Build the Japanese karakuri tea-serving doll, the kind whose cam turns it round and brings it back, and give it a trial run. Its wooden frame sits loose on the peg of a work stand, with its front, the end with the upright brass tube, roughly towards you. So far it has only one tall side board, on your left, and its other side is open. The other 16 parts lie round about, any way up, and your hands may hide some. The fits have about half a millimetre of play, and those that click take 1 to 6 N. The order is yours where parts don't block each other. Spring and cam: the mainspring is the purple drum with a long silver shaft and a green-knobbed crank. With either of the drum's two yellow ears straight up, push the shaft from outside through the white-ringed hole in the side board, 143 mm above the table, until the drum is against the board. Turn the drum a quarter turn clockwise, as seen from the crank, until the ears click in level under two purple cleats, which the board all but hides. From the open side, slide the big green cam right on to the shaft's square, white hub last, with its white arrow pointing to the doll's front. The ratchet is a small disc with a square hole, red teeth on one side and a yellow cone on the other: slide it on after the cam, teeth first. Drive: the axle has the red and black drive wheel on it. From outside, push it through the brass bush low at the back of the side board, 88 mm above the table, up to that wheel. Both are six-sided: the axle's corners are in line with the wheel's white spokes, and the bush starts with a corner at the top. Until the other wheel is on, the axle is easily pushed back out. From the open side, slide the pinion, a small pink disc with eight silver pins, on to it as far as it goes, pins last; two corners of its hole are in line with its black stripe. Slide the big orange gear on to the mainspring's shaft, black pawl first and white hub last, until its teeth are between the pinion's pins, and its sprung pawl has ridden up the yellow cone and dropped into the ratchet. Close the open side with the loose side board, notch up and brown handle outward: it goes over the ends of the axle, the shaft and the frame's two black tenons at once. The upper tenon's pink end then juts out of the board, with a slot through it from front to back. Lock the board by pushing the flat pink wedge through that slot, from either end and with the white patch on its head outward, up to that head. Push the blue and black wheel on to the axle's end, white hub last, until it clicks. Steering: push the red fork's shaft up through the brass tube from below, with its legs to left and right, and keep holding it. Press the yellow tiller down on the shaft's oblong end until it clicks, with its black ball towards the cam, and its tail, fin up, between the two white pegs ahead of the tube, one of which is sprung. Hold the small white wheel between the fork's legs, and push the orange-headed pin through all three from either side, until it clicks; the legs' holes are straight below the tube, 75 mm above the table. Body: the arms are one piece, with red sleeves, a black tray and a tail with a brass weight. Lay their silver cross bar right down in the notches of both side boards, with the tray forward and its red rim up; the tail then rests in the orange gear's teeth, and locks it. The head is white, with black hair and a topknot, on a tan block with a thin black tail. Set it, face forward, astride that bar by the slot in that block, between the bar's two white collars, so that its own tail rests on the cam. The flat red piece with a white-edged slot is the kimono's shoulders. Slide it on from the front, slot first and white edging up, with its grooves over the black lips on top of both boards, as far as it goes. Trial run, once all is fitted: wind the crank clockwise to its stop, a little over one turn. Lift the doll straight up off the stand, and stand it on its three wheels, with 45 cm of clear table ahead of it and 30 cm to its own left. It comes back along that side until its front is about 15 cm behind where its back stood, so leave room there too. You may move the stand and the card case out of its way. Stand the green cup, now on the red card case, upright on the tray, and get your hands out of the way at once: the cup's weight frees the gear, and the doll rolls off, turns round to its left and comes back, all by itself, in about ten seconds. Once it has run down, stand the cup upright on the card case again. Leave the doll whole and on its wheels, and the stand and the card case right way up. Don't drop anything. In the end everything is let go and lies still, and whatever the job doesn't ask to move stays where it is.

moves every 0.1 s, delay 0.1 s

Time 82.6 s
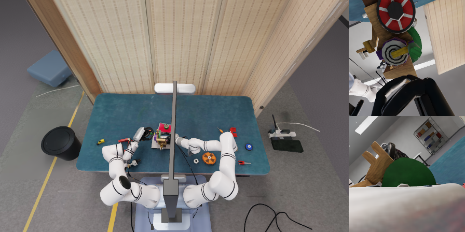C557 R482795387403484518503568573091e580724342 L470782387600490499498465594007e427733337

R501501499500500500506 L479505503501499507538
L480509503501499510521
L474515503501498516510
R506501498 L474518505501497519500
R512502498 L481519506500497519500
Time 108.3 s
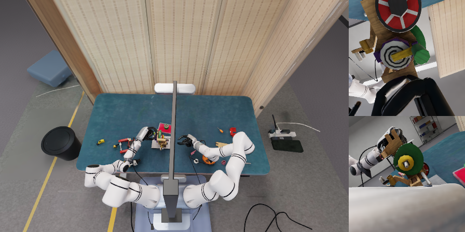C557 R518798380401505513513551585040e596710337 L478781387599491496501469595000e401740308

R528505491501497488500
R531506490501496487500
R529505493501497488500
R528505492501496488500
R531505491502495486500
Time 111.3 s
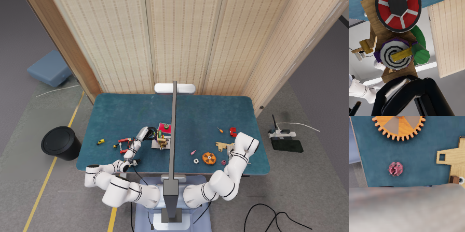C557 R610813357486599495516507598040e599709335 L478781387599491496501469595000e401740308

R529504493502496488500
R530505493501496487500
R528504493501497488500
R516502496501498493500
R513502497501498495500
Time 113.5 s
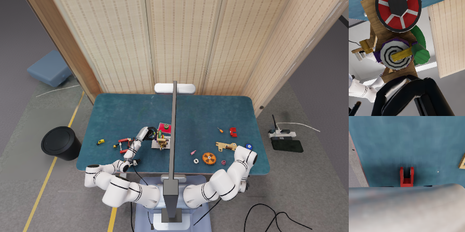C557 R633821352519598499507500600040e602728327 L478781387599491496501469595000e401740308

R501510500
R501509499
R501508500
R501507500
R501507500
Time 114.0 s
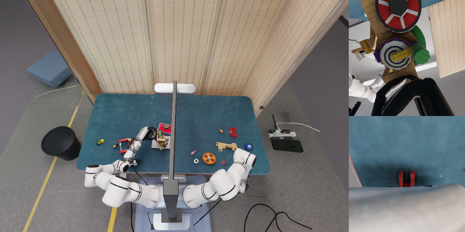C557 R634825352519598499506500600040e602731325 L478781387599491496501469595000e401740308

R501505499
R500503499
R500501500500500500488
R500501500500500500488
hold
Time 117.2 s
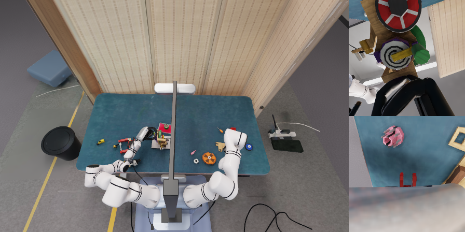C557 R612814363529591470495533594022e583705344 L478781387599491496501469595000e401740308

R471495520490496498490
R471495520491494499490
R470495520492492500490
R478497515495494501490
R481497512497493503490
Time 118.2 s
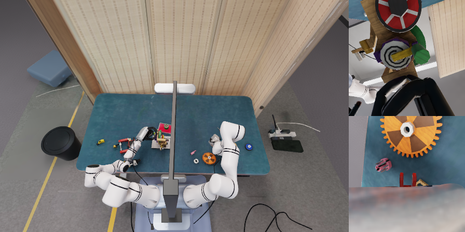C557 R588812374532588464460547579022e580691344 L478781387599491496501469595000e401740308

R482498506503485512490
R483498508503485511490
R482498508504485511490
R481498507504485510490
R475499503506486508490
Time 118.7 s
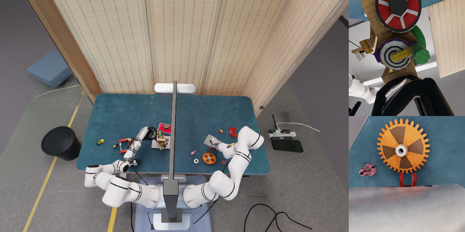C557 R577813375519595474430532564022e598693335 L478781387599491496501469595000e401740308

R469500501508487506490
R477500500505492505490
R476499499505494504490
R471500498507493503490
R463502493507492504490
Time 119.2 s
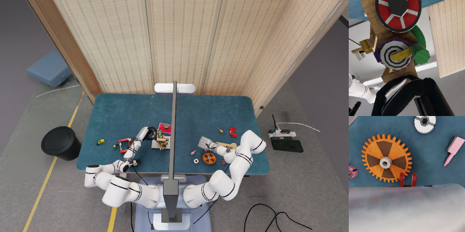C557 R564814374516598487417520552022e602700333 L478781387599491496501469595000e401740308

R465502493507493503490
R465501493507493504490
R464501493507493504490
R477500496505496502490
R477500496505496503490
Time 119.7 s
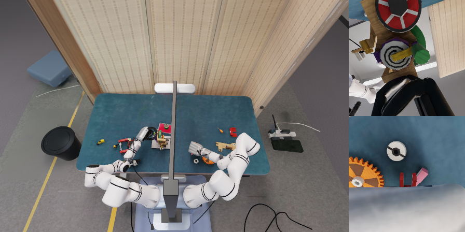C557 R546816368512599500409511540022e599711335 L478781387599491496501469595000e401740308

R471501496507494503490
R465502493507493503490
R479500499505496502490
R482502500504497502490
R481503501506496501490
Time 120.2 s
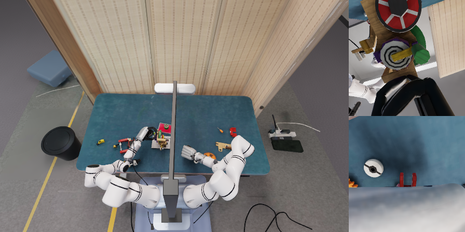C557 R533817365508599509405505532022e596719336 L478781387599491496501469595000e401740308

R479504498505496502490
R485502500504498502490
R493500502503499501490
R495502503503499501490
R495504504503499500490
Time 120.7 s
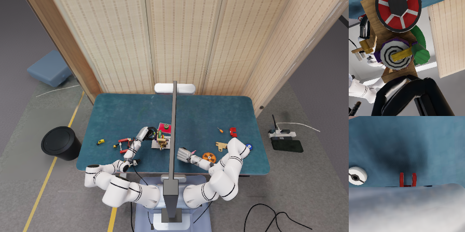C557 R525820363505599515403501526022e593725336 L478781387599491496501469595000e401740308

R495505502
R496504503502500500490
R496504503502500501490
R496503503503499501490
R497503503
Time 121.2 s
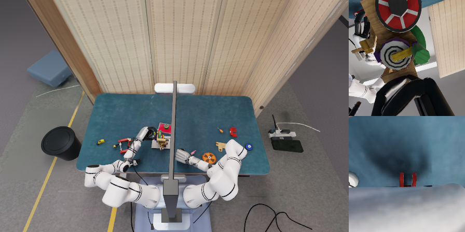C557 R522823362504598518403500524022e591729335 L478781387599491496501469595000e401740308

R499502503
R501500504
R502499504
R502499504
R502499504
R501499503
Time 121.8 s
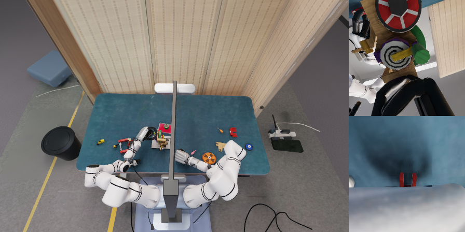C557 R521823362504598518403500523022e591730335 L478781387599491496501469595000e401740308

R501499502
hold
hold
R501502502500499500490
R501506502
R501506501500498499490
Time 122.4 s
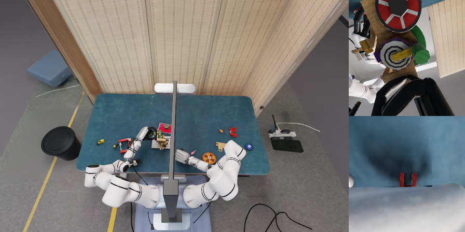C557 R522824364504598519403499523022e590731335 L478781387599491496501469595000e401740308

R500506499
R500506500500498500490
R500506500
R500506500
R499503499
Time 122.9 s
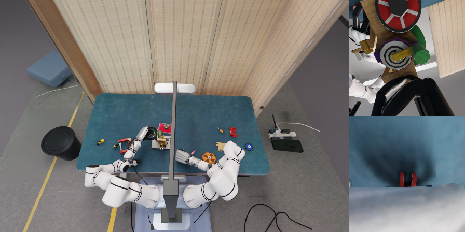C557 R522827364504598519402499521022e590732335 L478781387599491496501469595000e401740308

R499502498
R500500500
hold
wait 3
R499499498500500500516 L488500498499500499500
R499498498500500500516 L476500495498500497500
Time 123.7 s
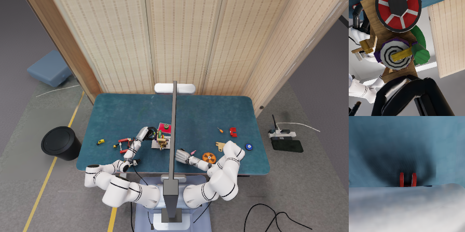C557 R522827364504598519402500521022e590732335 L477781387599490496501469595000e400740308

R499498499500500500518 L474502488496499495538
R500499501501500500511 L480502482495499492538
R500499501501500501506 L488501473494499488522
L492501469493499485505
R500493500 L496501465491500483500
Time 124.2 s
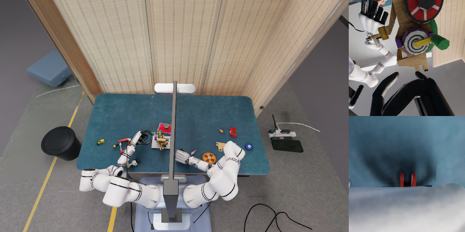C557 R522826364503598519402499521033e590731335 L467781376595470499494481598032e397739301

R499487497 L497500465492500483500
R500480497 L496500465492499483500
R502477497499502502500 L496501465491499483500
R509474500499505505500 L496501465491499483500
R514473501499507507500 L497500465492500484500
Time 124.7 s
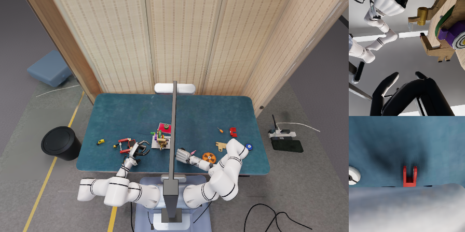C557 R524817362501598518403497524033e594726334 L465781358581441508490500600032e397743291

R523475505499509509500 L497501468492500485500
R527478505498510511500 L498501471492499485500
R521486505499507507500 L499501481494499490500
R520487504499507507500 L502501486494500492500
R525483505498510510500 L502501487491500489500
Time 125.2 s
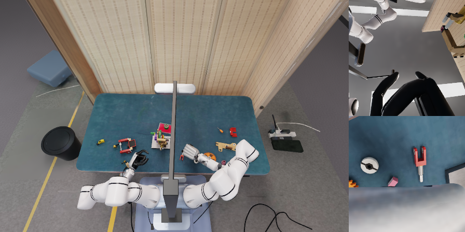C557 R534808364490598516409484537033e603720330 L464781346566427516492514599032e398746284

R523486506499509507500 L503502489492500491500
R521486505499508508500 L505503495492501492500
R525483505498510511500 L508503497489501490500
R524487507499508507500 L508503498491501493500
R523486506499508507500 L508503499490501493500
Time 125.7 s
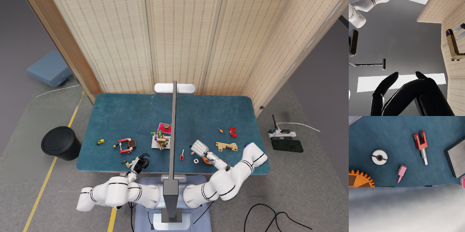C557 R546800367476596515420472553034e610716323 L467782342553420528496531595032e399746282

R527483506499510510500 L508504501487502491500
R523486506499509508500 L508503500490502493500
R523486506499508507500 L507503501491501493500
R527482507499510510500 L509504501488502491500
R523485507500508507500 L509503500490502493500
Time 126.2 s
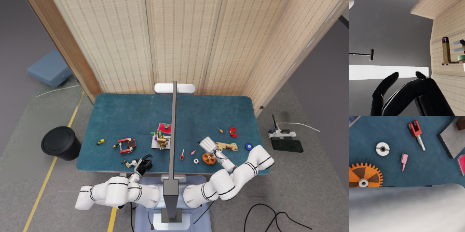C557 R560792370462591517438461568034e615711317 L471784343541421545506551586032e397744284

R522485507499508507500 L508503501490502493500
R526482507498510510500 L509504501488502491500
R523485506500509508500 L508503500491502493500
R522486505500509508500 L508503500490502493500
R527483507498510510500 L510504501488502492500
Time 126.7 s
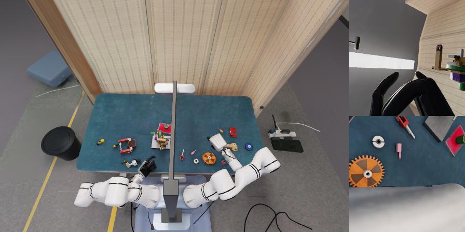C557 R570785373453586521454456577034e618707313 L475785343533424557515563576032e397743287

R523485507499508507500 L509503500491501494500
R522485506499508507500 L508503500490501493500
R526482506498510510500 L509504501487502490500
R523485506499509507500 L508503500491502493500
R508493502500503503500 L509504500490502493500
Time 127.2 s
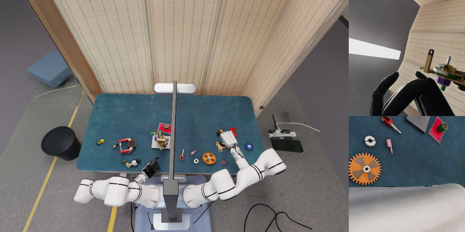C557 R583778376444578527475453585034e620701309 L479787344524433570527574562032e396742291

R500498500 L511505501486502490500
L513504501485503489500
L513505501485503489500
L513505500485503489500
L513505500485503489500
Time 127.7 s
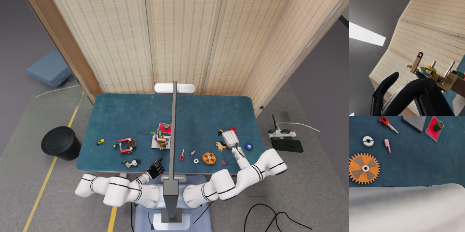C557 R584777376443577527477453585034e620700308 L485790345514452587546581537032e397741299

L513504501485503489500
L513504501485503489500
L513505500485503489500
L513505500486503490500
L513506501486502491500
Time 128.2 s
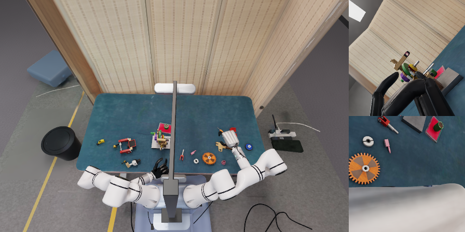C557 R584776376443577527477453585034e620700308 L491792346509477597564576512032e400739308

L513506502485501491500
L513507503484500492500
L513507505484498493500
L514507505484497493500
L514508506483496494500
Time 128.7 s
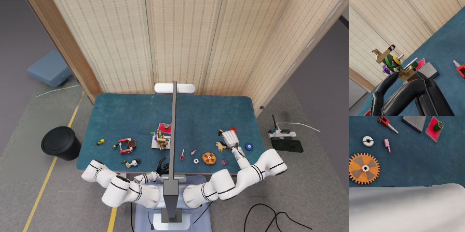C557 R584776376443577527477453585034e620700308 L497796348505504600574567494032e403738315

L513509506482496495500
L513509506482496494500
L513508506483496494500
L513508506483496495500
L513509506483496495500
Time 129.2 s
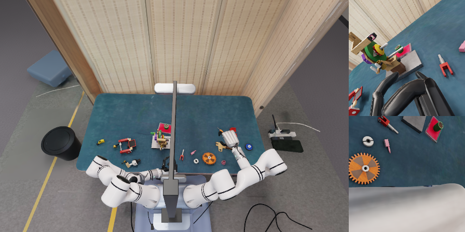C557 R584776376443577527477453585034e620700308 L503802351498540592582553479032e407737320

L514509506483496494500
L513509507483496495500
L513509507483496495500
L512509507483496495500
L512509508484496495500
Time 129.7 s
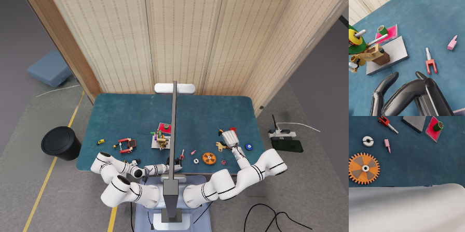C557 R584776376443577527477453585034e620700308 L509807354496567574589537472032e411737325

L512509508484496495500
L513509508484496495500
L513508509485497495500
L512508509485497495500
L510507509487497496500
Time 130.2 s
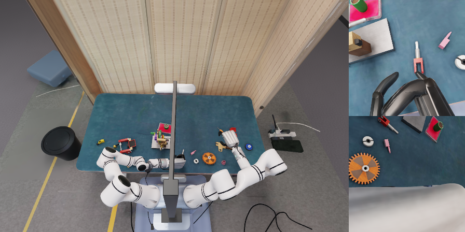C557 R584776376443577527477453585034e620700308 L516813357499590543595515471032e419734332

L509506509490498497500
L508505507492498497500
L504503503496500499500
L503502502496500499500
L504503503494499498500
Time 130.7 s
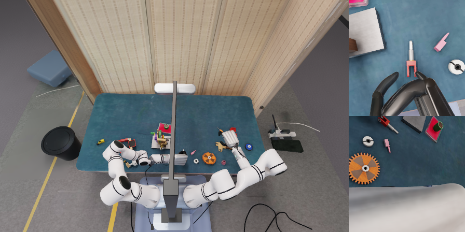C557 R584776376443577527477453585034e620700308 L519815359502596528596506473033e428730338

L505504505494498498500
L506504504494498498500
L505504503495499498500
L503502502
hold
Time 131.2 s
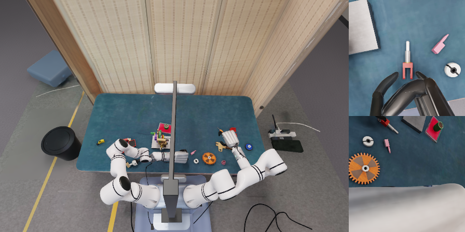C557 R584776376443577527477453585034e620700308 L521817361504598519597500476033e432729340

hold
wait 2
L500508501
L500515502
L501514502
L502511501
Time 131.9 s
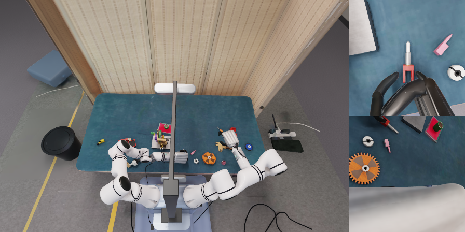C557 R584776376443577527477453585034e620700308 L521821362504598519597500476033e434731340

L501510501
L501509501
L501507501
L501506501
L501506501
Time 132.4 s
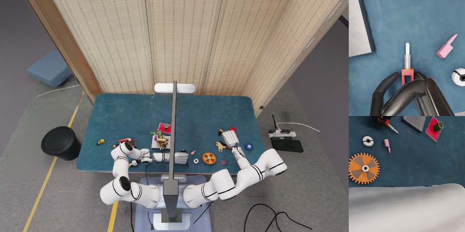C557 R584776376443577527477453585034e620700308 L522825363505598519597500476033e437735338

L501504501
L500502500
L500501500500500500491
L500501500500500500491
hold
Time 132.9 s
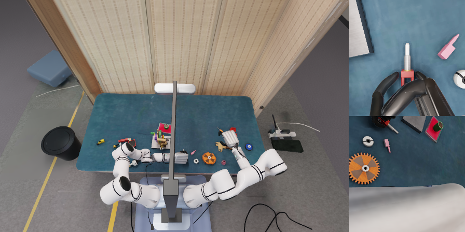C557 R584776376443577527477453585034e620700308 L522827363505598519597500475031e438736338

hold
hold
hold
L500501501500500500474
L501502502500500500474
L501502501500500500482
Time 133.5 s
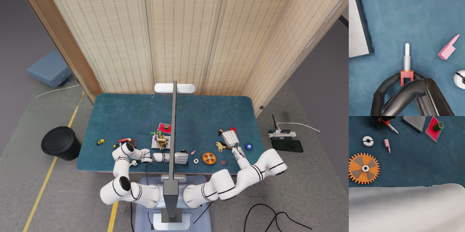C557 R584776376443577527477453585034e620700308 L522827363505598519597500475022e439736338

L500502500500500500482
L499502499499500500482
L499502499
L499502499
L499502499
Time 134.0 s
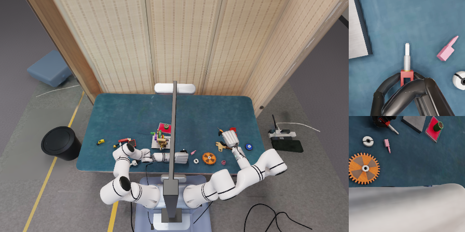C557 R584776376443577527477453585034e620700308 L522827364506598519597499475022e438735338

L499502499
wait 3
L498489499
L497477498500499501490
L492470499501496500490
L484471496501493499490
L474479491500489500490
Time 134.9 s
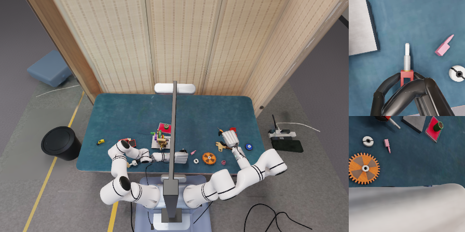C557 R584776376443577527477453585034e620700308 L518818361502598521598502479022e430732337

L471483489500487500490
L476488490499489499490
L475490490499489499490
L470490491501488499490
L467492488499486499490
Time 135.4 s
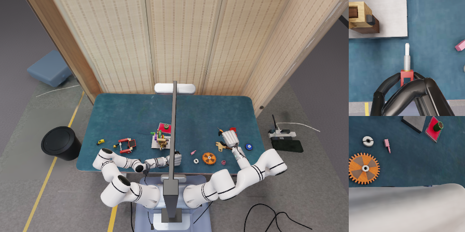C557 R584776376443577527477453585034e620700308 L504813355497597523600504497022e411734325

L465494492500486499490
L464496494500486498490
L465497498501487499490
L465500501501487498490
L463502504501487497490
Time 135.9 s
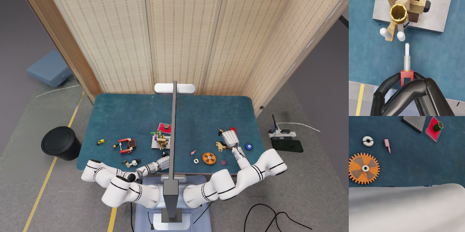C557 R584776376443577527477453585034e620700308 L487812351494597522598501519022e400736312

L463503505501488498490
L464504511501488499490e493497489
L465505516501487498490e495497493
L468504518502488499490
L470503521501489500490
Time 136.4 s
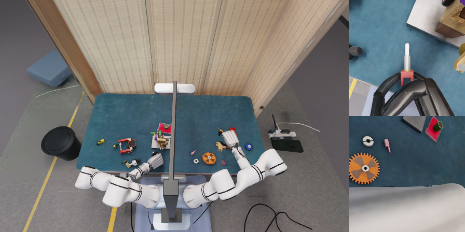C557 R584776376443577527477453585034e620700308 L471815355494598520592498539022e396736305

L472502527500488499490
L473501529501488500490
L476501529501488500490
L478501531500488500490
L479500533500488501490
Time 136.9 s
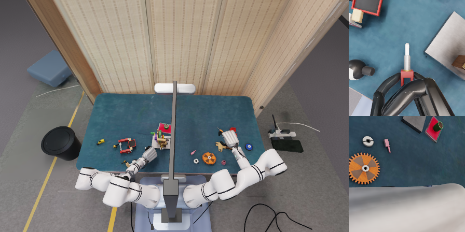C557 R584776376443577527477453585034e620700308 L459817368490598516582499557022e396736305

L488499521501493501490
L491501517501494500490
L488503520500493500490
L487502521500493500490
L490502517501494500490
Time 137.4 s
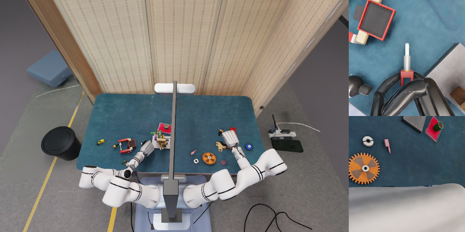C557 R584776376443577527477453585034e620700308 L453819377487598514575500566022e398738307

L494500510501496500490
L496501508
L495502509501497500490
L495502510501497500490
L496502509
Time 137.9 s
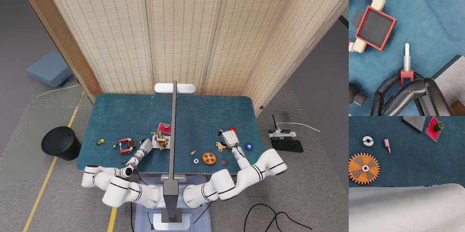C557 R584776376443577527477453585034e620700308 L451822380487598513572501570022e400739308

L495502508501498500490
L495502508
L496502508501497500490
L497499506
L498497504
